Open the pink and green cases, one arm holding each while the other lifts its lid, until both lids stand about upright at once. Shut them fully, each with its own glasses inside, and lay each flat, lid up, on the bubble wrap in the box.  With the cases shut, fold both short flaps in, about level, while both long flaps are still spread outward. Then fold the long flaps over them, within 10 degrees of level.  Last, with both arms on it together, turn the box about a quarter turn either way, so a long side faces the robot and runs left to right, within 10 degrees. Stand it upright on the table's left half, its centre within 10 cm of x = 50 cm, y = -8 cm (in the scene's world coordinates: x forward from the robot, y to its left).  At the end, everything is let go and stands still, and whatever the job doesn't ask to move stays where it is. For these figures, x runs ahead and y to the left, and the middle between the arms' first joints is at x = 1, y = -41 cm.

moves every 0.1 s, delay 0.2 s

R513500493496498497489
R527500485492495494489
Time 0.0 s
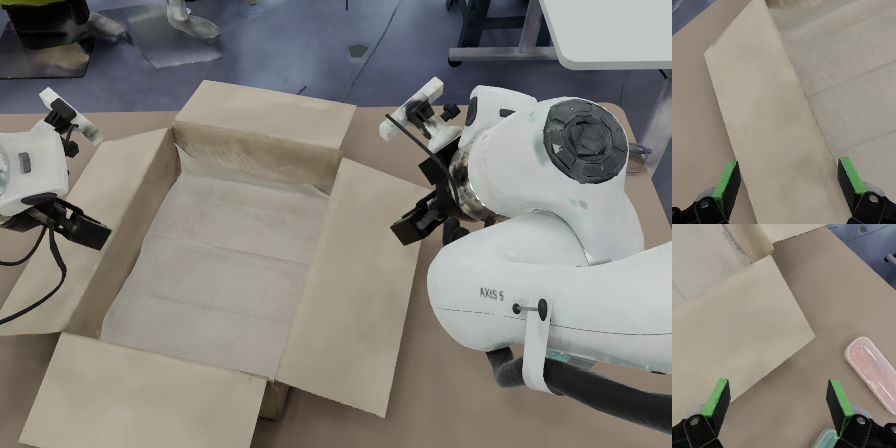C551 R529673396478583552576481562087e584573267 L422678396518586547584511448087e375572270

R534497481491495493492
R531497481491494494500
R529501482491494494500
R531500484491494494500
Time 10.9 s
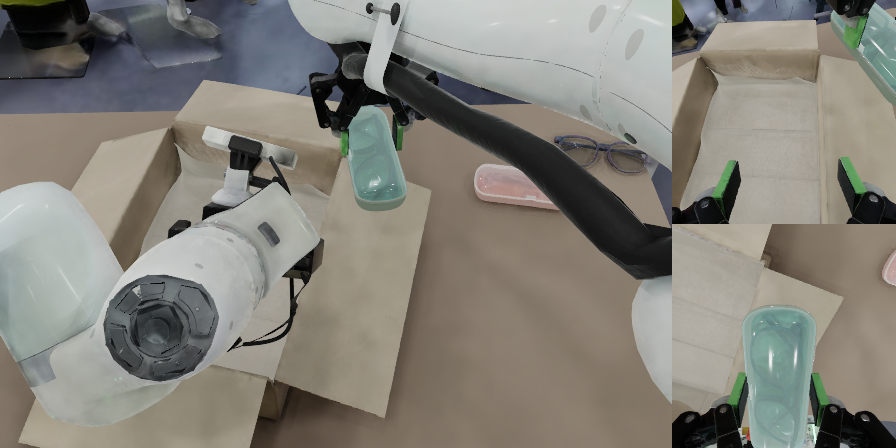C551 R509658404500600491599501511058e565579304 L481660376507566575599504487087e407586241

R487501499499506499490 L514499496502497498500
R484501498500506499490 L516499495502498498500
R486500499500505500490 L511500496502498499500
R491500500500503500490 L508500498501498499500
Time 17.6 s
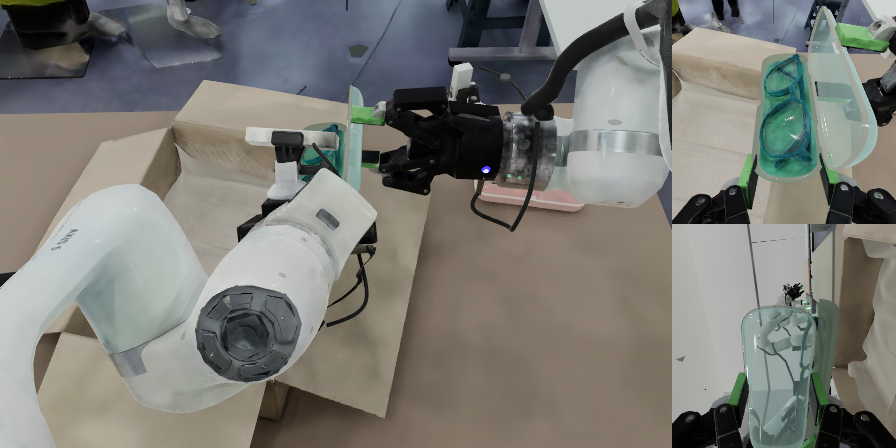C551 R503649402400494506494599490058e576578305 L496661385511559580599485498058e423593245

R498498500500501500526 L501501499
R498498500500501500519
R499501499500500500510 L499497503
R500502499 L498498503
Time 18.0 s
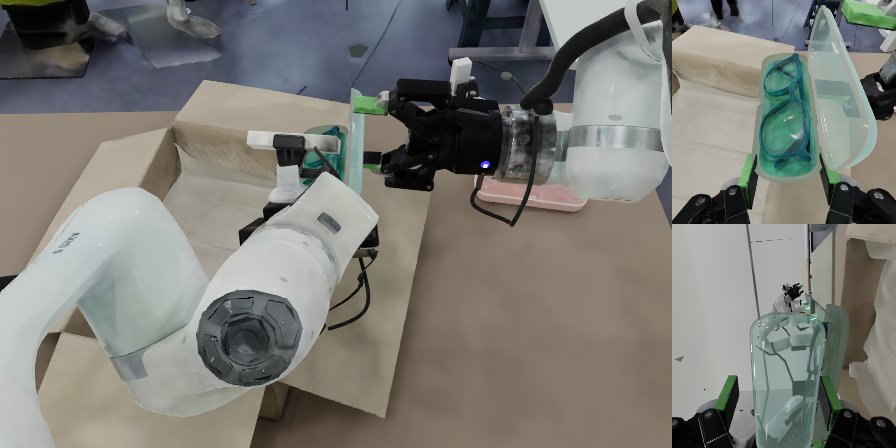C551 R503648402400495506494599490078e576577304 L497662384512559580599484497058e423593245

R501501500 L499500502
hold
hold
hold
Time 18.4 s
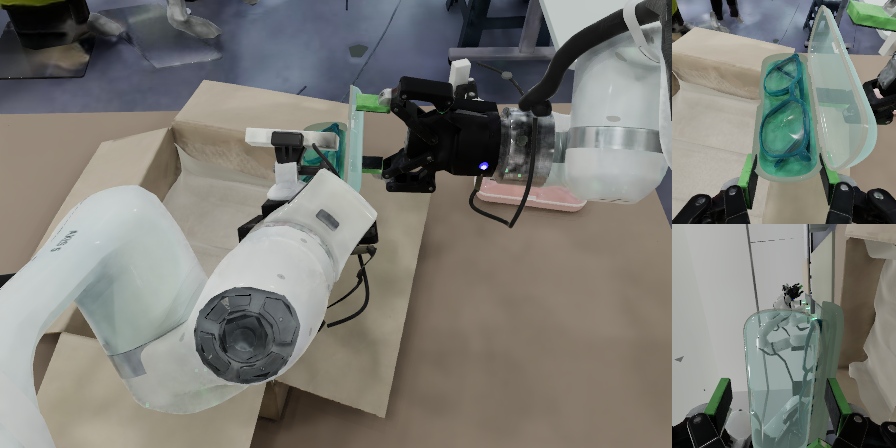C551 R503648402400495506494599490084e576577304 L496661385512559580599484497058e423593245

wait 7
R511500499 L500499500
R522498498
R526498498503500495492 L486499503500501502490
R520499498507500490492 L471500507500501503490
R513499499508500489494 L465500507500502503490
R514501501508500490500 L468500506500503503490
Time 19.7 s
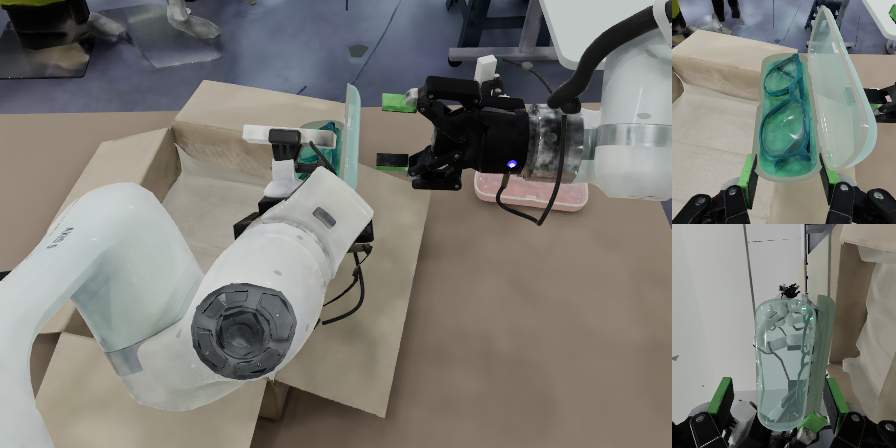C551 R512647402400501506501600496075e579577301 L491661386510559580599487497058e421592245

R517505503508499489500 L468499506500502504490
R515504505507499490500 L471499505500501503490
R516504507509498489500 L474502504501502503490
R519509509511498486500 L475504504501503505490
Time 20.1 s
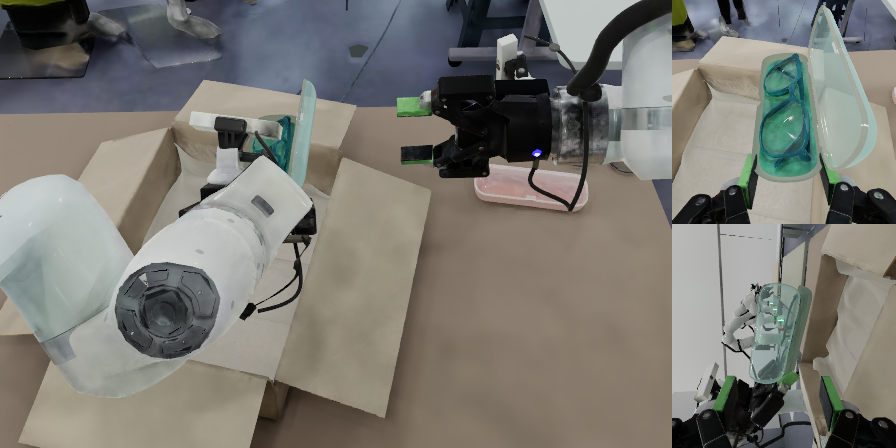C551 R517648403401513506513599506075e582575297 L479661389509560579599491495058e417589246

R521509511510497485500 L482518503501503505490
R519506510509497487500 L493529501501502504490
R513506507507497491500 L500528500501502503490
R512507507506498492500 L498525502500500501490
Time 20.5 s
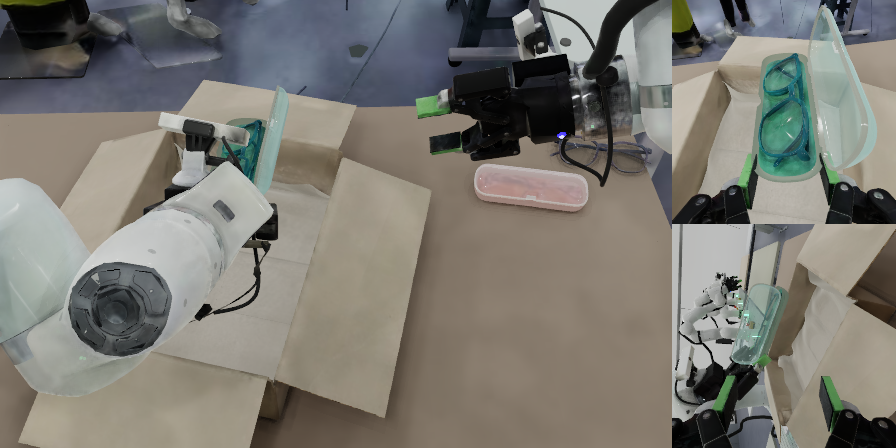C551 R525651406405530506531593522075e583575296 L470666390508561579600498491058e416588247

R512507508506497491500 L500528501498500500490
R515506510507496490500 L500537500497500500490
R515506509507496489500 L501536502497500500490
R516508509507496489500 L500535501497500500490
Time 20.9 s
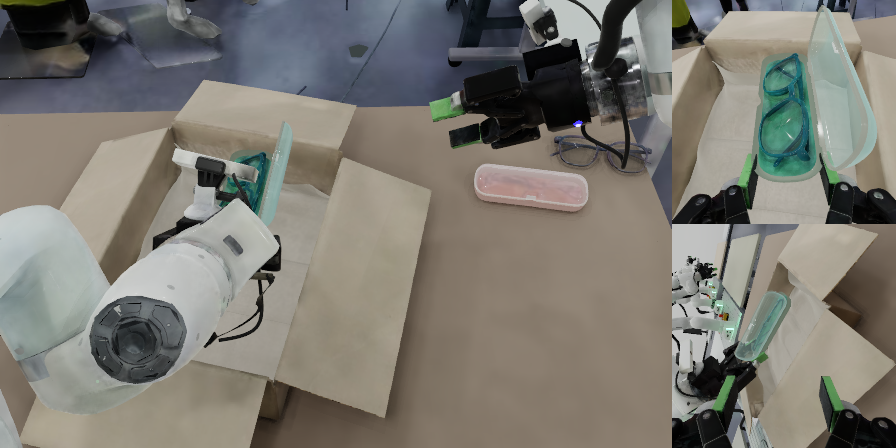C551 R531653409409541506541585533075e583575297 L470679390507563578600501490058e423591250

R514507508507496490500 L501532500
R516507510508494489500 L501526501497500500490
R520510512509493486500 L500522501496500500490
R522510514508492485500 L501518501495500500490
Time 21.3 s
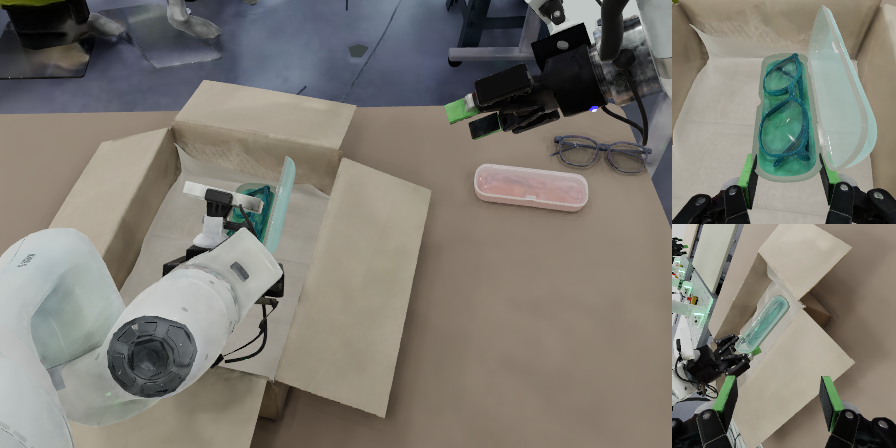C551 R538656413417555506551572547075e583576298 L470695390507567574599501490058e429594257

R522509513508492485500 L500518501495500500490
R522510513508491485500 L500511501
R522510512508490485500 L500506499
R520511511507490485500 L498501498500500500514
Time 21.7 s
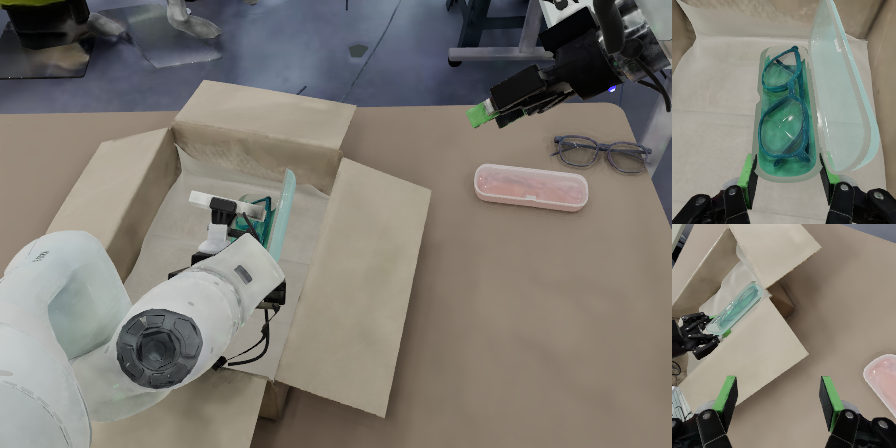C551 R546660418428570505558555560075e581576301 L470700390507571570600500490058e430594262

R520512512506490486500 L496501498500500500513
R518513511506489486500 L494501497500500500513
R518514511506489485500 L494500496500500500508
R516516510505489485500 L495493489
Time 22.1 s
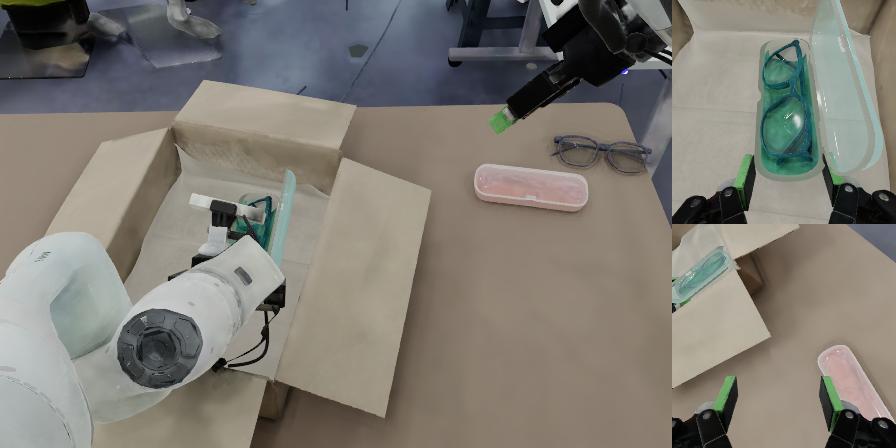C551 R555664422443582504557535574075e579577304 L470701390507571570600500490067e430593263

R515517509505488486500 L496487483
R513517508503489487500 L498475486
R511516507503490488500 L499467496
R506512505502492491500 L498471502
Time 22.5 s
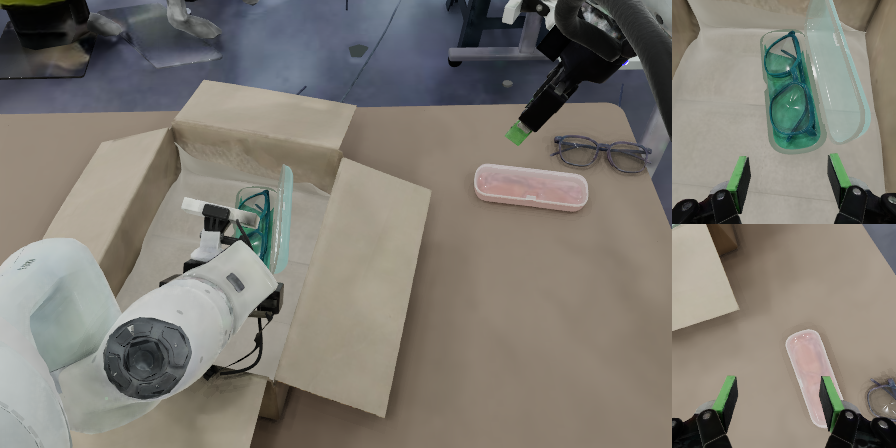C551 R562671426461592503548518586075e577579308 L469698385508571570599499490071e427591259

R507514505502492491500 L499473501
R508517505502490489500 L500470499
R505516505502492491500 L500471499
R504516505501492491500 L500472498
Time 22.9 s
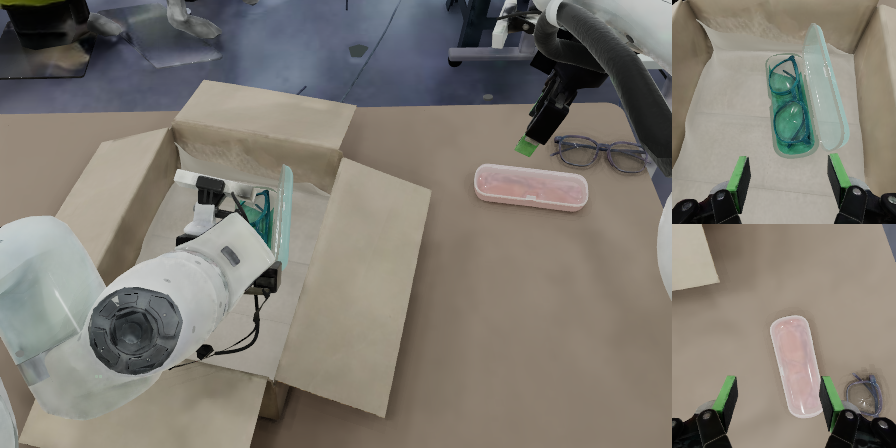C551 R566677427474597502538509592075e574580311 L469685386508571570599499490071e418586255

R508515504500492491500 L499473500
R505515504500492491500 L501472500
R501509504501495495500 L500486498
R502506503501497496500 L500489499
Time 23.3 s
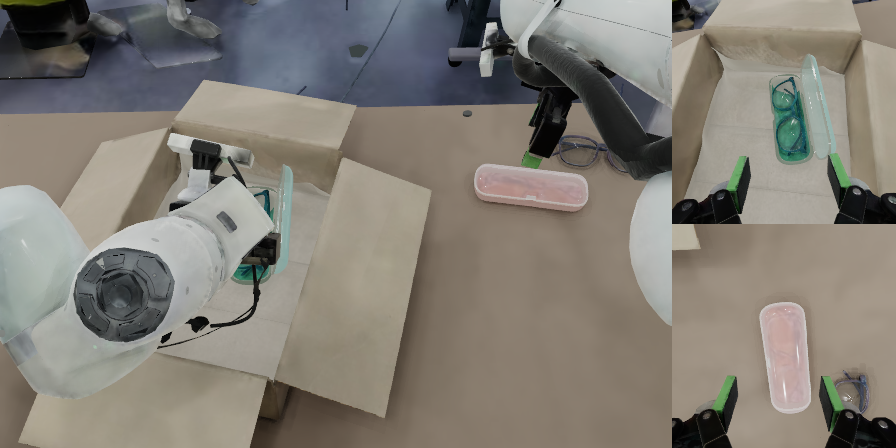C551 R568683429487599500527503596075e571582313 L469673386507571570600500490071e411583252

R503506502500496496500 L499488499
R502508502500496496500 L500485499
R501508503500497496500e501503505 L500489499
R502505503500497497500 L500492499
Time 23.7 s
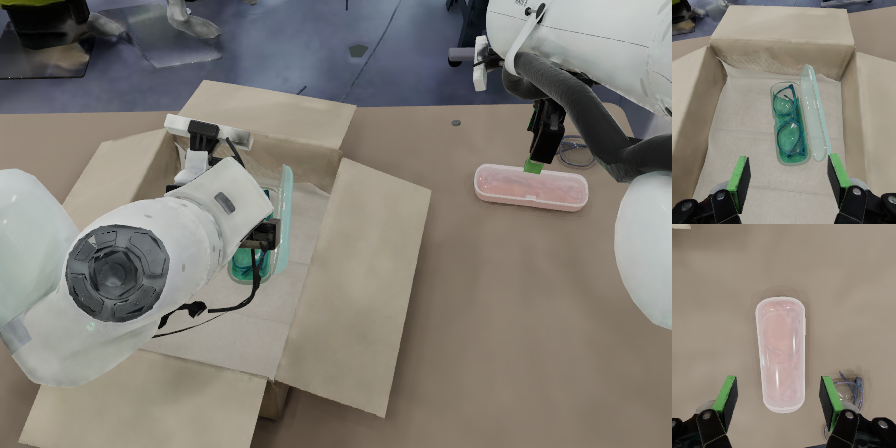C551 R569686429493600500522501598076e570583315 L470667386507571570600500490071e408582251

R502504502500498498500 L500492500
R501503502500498498500 L500492499
R500505502500497497500 L500493499
R500506503500497497500 L500493499
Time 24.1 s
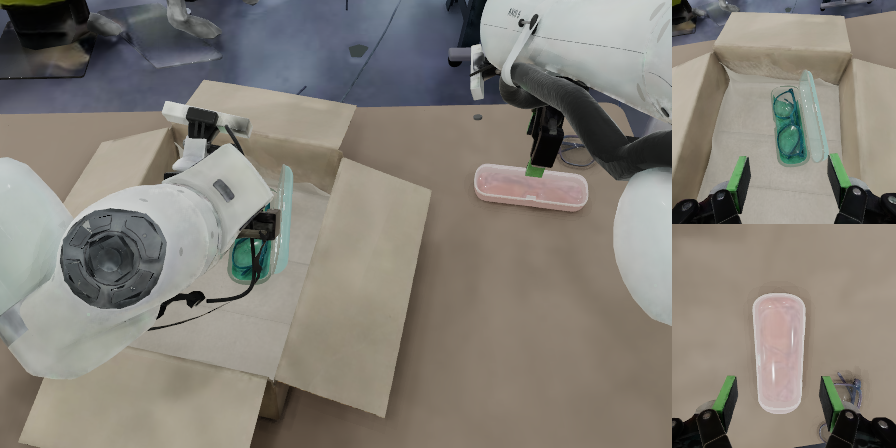C551 R570688430497600500518500598076e570584316 L470663386507571570600500490071e406582250

R500503502 L500495499
R500501502 L499498499
hold
hold
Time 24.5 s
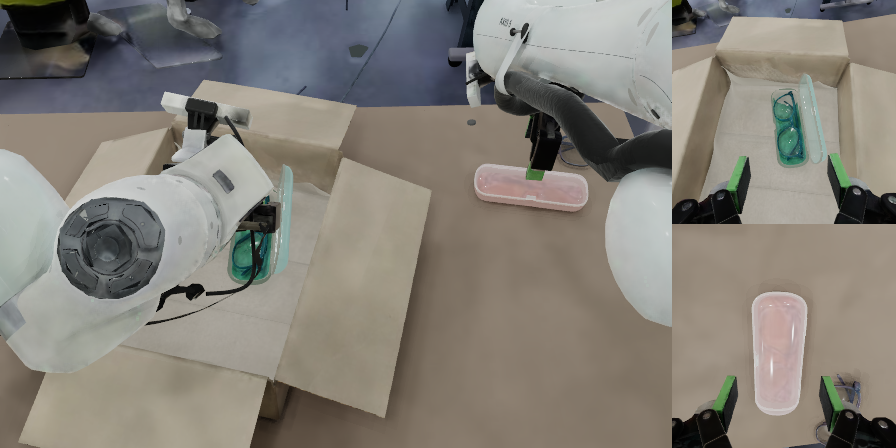C551 R570690430500600500515500599076e569584317 L470661386507571570600500490071e405581250

hold
hold
hold
hold
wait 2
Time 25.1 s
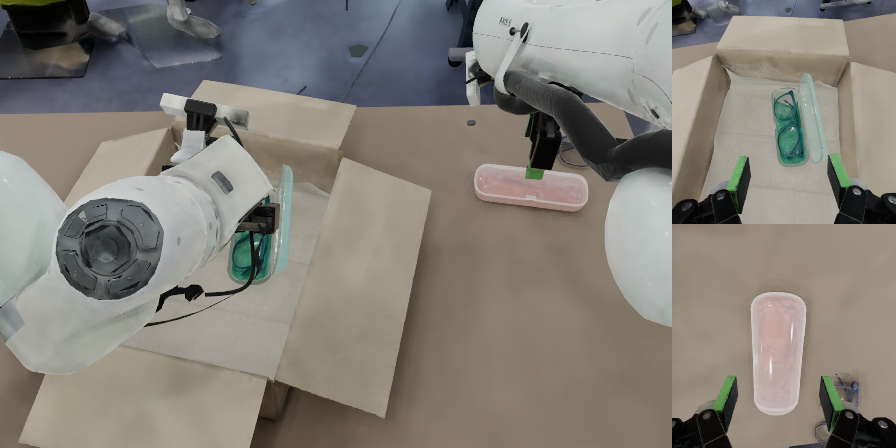C551 R570690430500600500515500599076e569584317 L470661386507571570600500490071e405581249

hold
R499511500
R498519499
R497523500500501500500
R497514500
R498508500
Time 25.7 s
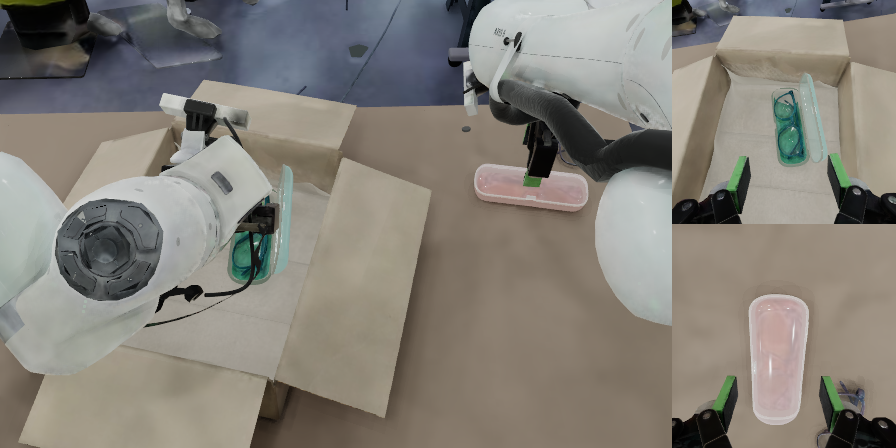C551 R570695430501600500515500599076e568585318 L470661386507571570600500490071e405581249

R499508499
R499510500
R499509500
R499506500
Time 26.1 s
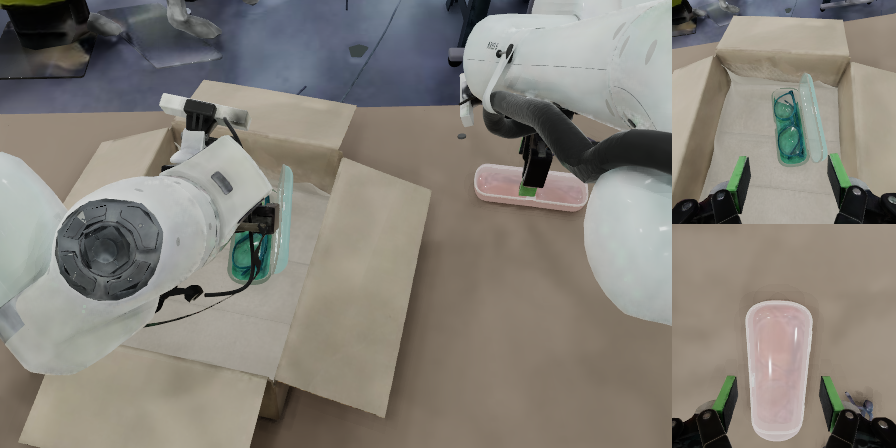C551 R570699430501600500516500599076e567586320 L470661386507571570600500490071e405581249

R500506500
R500507500
R499506500
R499504500
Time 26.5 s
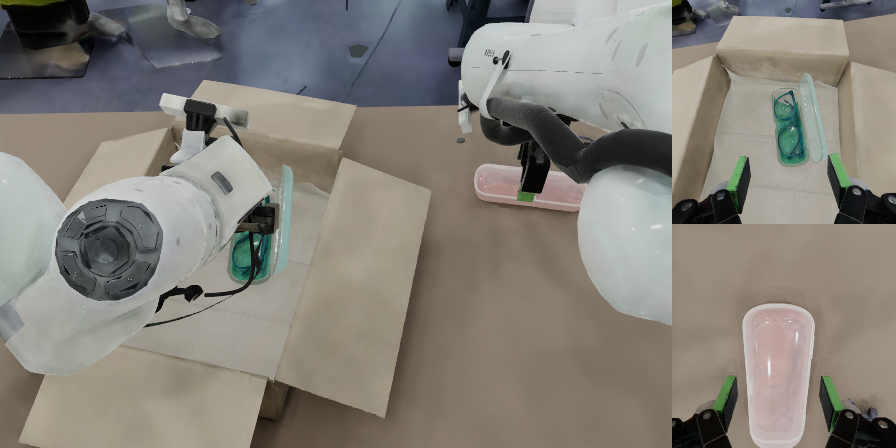C551 R570702430501600500516500599076e567587321 L470661386507571570600500490071e405581249

R499502500
R499501500500500501460
R499501500501500501460
R499500500501500500460
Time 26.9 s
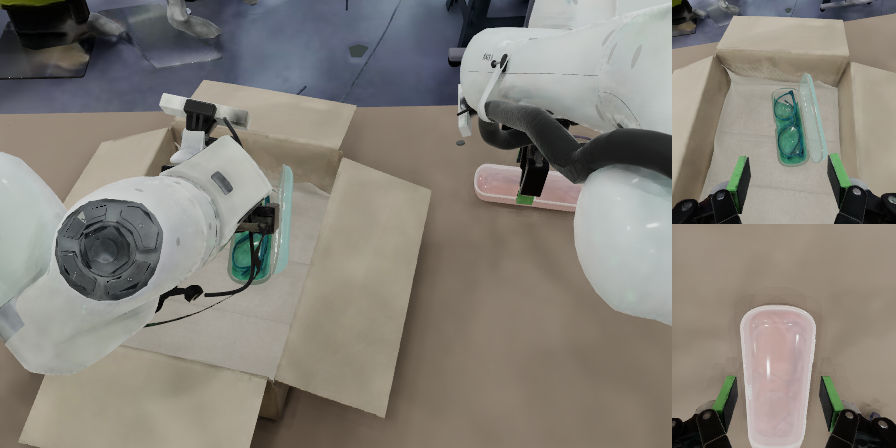C551 R570703430501600500516500599074e566588321 L470661386507571570600500490071e405581249

R499500499500500500460
R499500498499500500460
R500500498500500500460
R500501499500500500460
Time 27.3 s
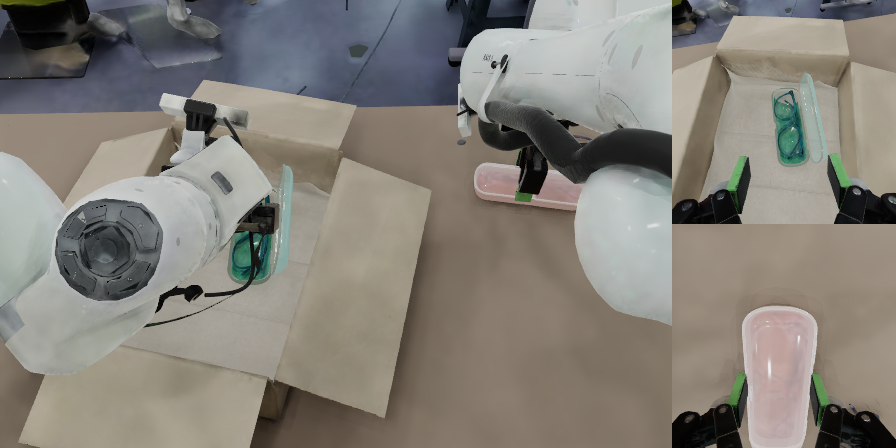C551 R570703430500600500516500599059e566587321 L470661386507571570600500490071e405581249

hold
hold
hold
hold
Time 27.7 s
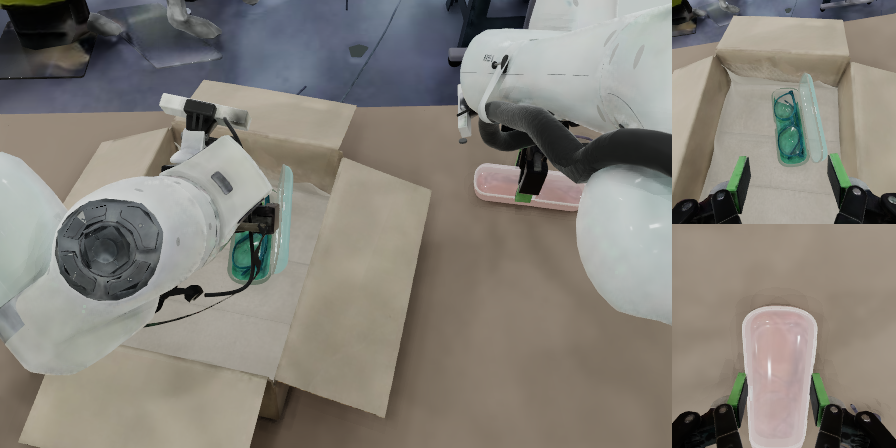C551 R570703430500600500516500599059e567587321 L470661386507571570600500490071e405581249

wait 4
R500485500 L501499500
R500470500
R500457501
R501470500
R501476501
R500472503
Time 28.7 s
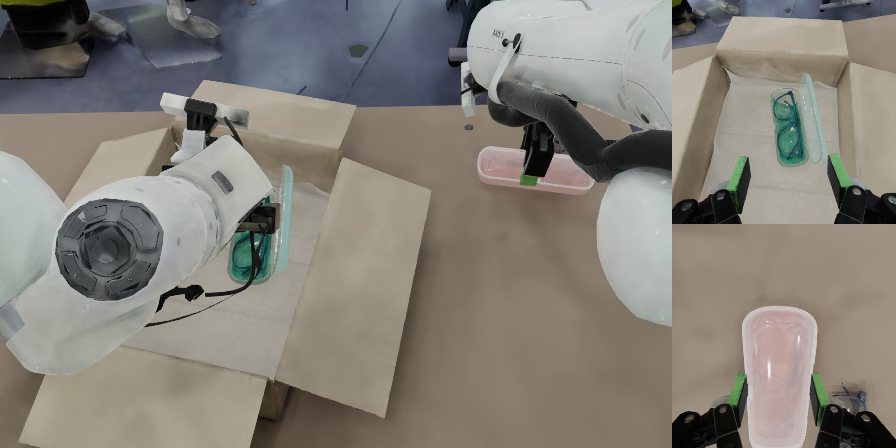C551 R570692430500600500516500599059e569585317 L470661386507571570600499490071e405581249

R499458503
R500469500
R489483495500508500490
R476490491499516500490
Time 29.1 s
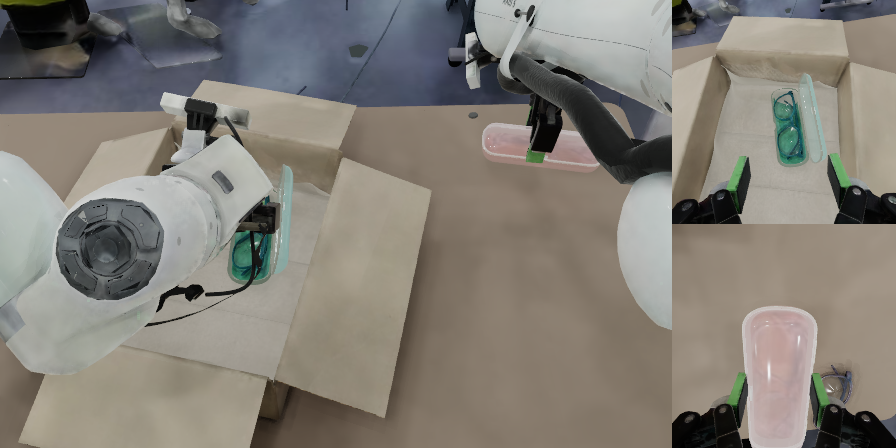C551 R569681430500600500516500599059e570583314 L470661386507571570600500490071e405581249

R479488493500510500490
R482485492500510500490
R481486490500515500490
R480488492500509500490
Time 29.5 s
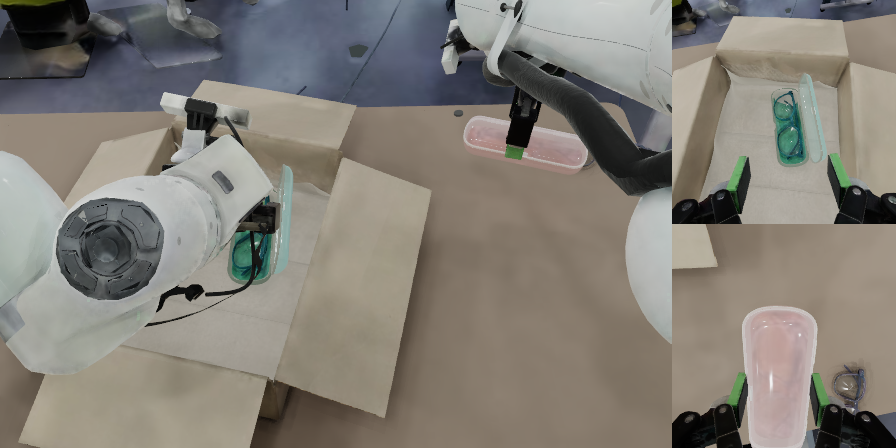C551 R562677426500600498532502595058e570581311 L470661386507571570600500490071e405581249

R479486492500510500490
R481487491500516500490
R482487493500509500490
R479486491500509500490
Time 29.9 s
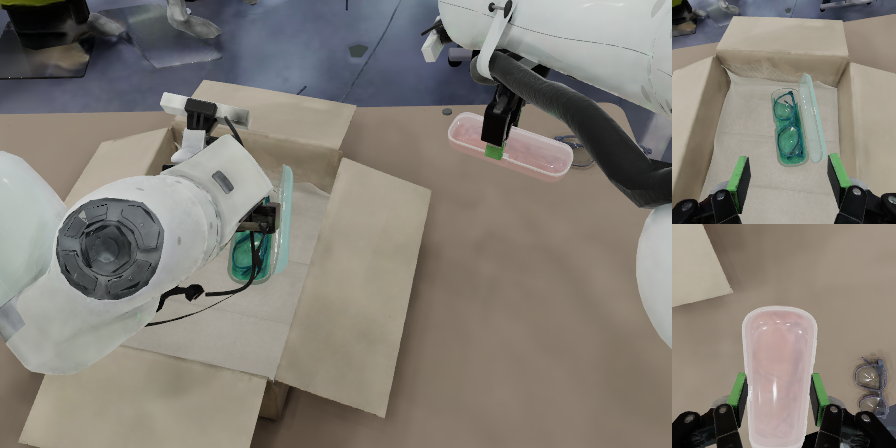C551 R554673422500600497549503587058e570580308 L470661386507571570600500490071e405581249

R480487491499516500490
R481487493500510500490
R478486492500509500490
R479487491500515500490
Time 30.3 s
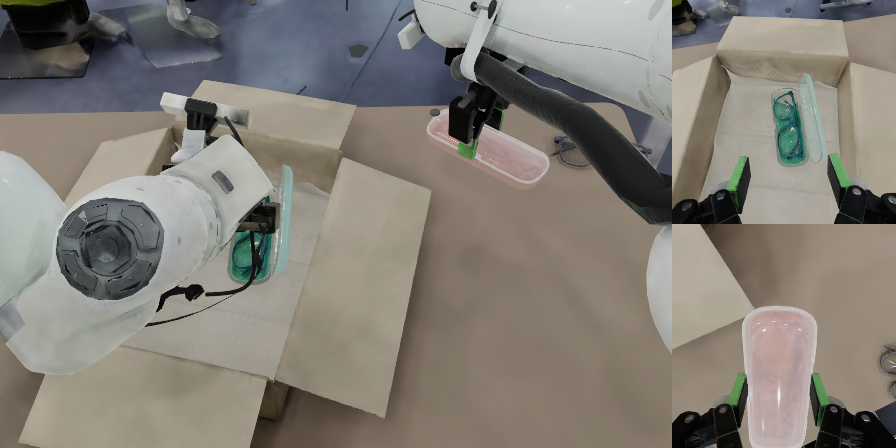C551 R544668417500600495564503577058e570578305 L470661386507571570600500490071e405581249

R481488492500510500490
R479486492500510500490
R479487492500516500490
R467484489499517500490
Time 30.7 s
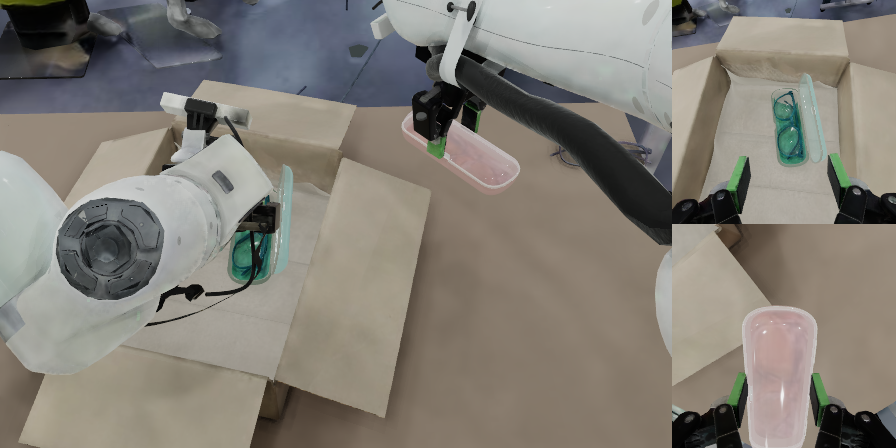C551 R537665414500600494575503566058e570578303 L470661386507571570600500490071e405581249

R464484488499517499490
R469488492499517499490
R468490493500517499490
R468493493499516500490 L513500492503499500515
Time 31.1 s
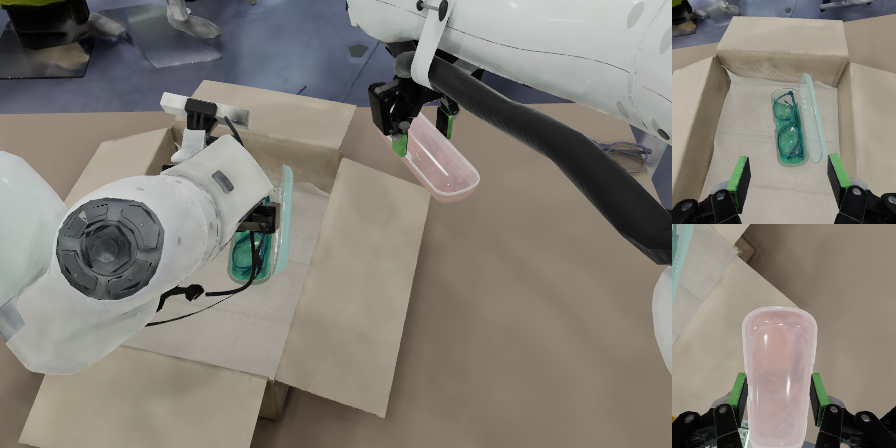C551 R525660408500600493590503544058e568578302 L470661386507571570600500490071e406582249

R471494495499514500490 L525499484505499500515
R478495498499511500490 L527499482505498501513
R477495498500511500490 L523498484504497500500
R475496497500512500490 L524497487503498499500
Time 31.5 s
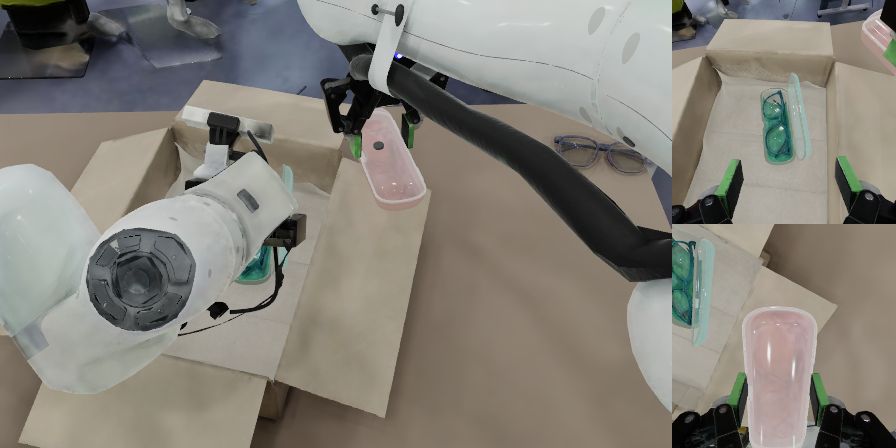C551 R513659405500600491597502523058e565579303 L477661382507568573600500491085e409584246

R476497497500510500490 L523498487504499499500
R486497499500506500490 L512499492503499500500
R489496500500505500490 L509499494502499500500
R489496500500506500490 L510498495502499500500
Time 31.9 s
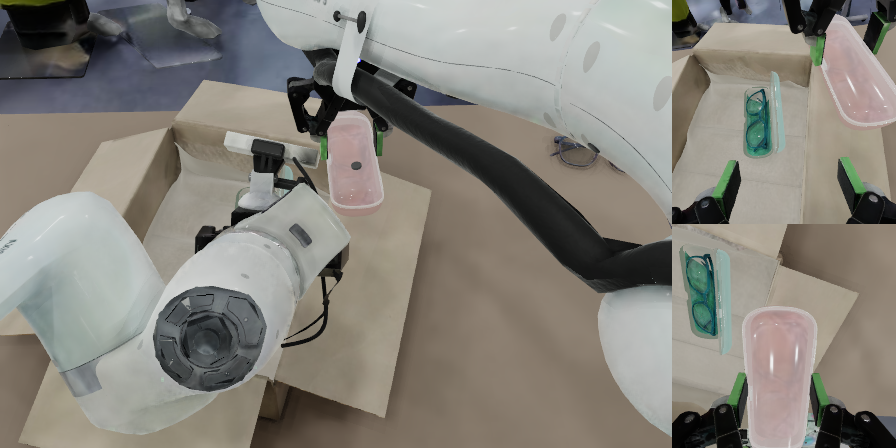C551 R505659403500600490600500508058e561580304 L486660376506565576600500493086e413589240

R486497499500505501490 L513497492
R489497500500504501490 L509498494502499500500
R493496500500503501490 L507499496
R493496501500503500490 L506499497501499499500
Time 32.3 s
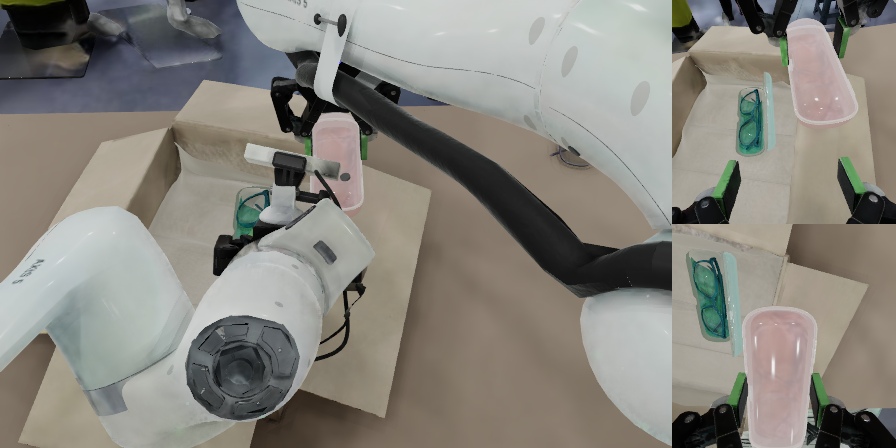C551 R500659402500599490600500500058e559581305 L491660373505563578600501494086e415592237

R491497500 L506498497
R492497501500502501490 L506498496502499500500
R493496500500503501490 L505499497
R495496501 L504499498
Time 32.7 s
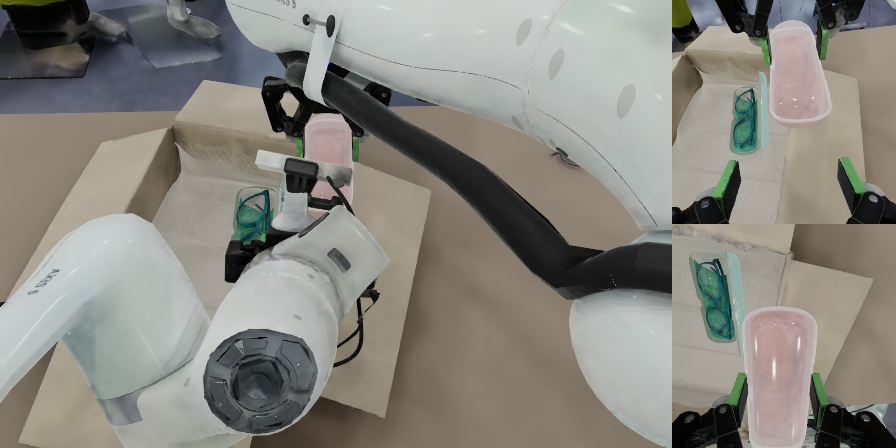C551 R498659402501599489600499497058e558581305 L494660372505562578600500494086e416593236

R496496501
R498497501
R499497501
R499497501
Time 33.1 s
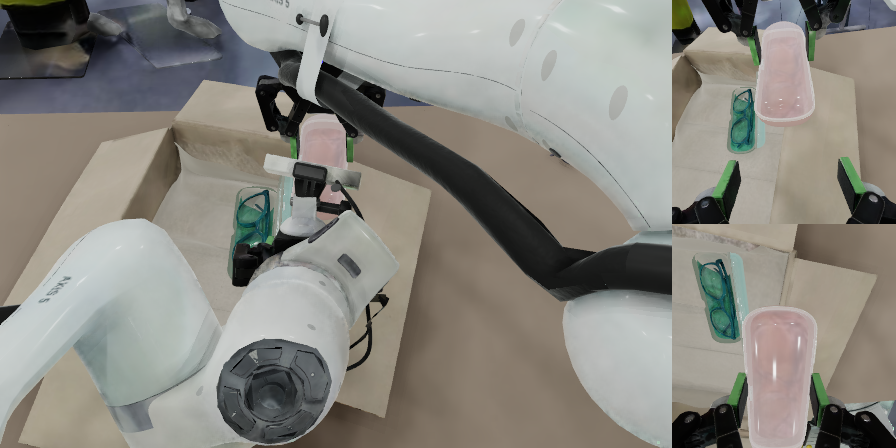C551 R497658401501599489600499495058e557582306 L495660372504561579600500495086e417594236

R498496501
R499497501
hold
hold
hold
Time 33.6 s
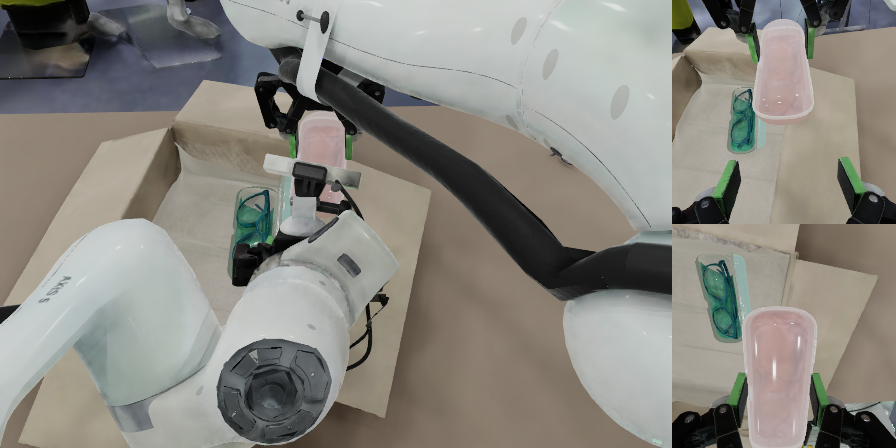C551 R497658402500599489600500495058e557581306 L495659372504561579600500495086e417595236

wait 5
L500499510500500500493
L500497518500500500493
L501497523500500500495
L503499516
L504501510
